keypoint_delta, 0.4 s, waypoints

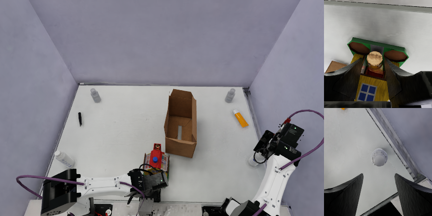R 444 795 304, 34 82 45, 80 0 -60, 60. L -43 944 216, 23 97 11, -97 22 7, 44. Camera 980, -1 83 56, 100 1 0

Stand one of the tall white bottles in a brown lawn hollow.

R516534521504499496497499502 L468399490494501495503499504
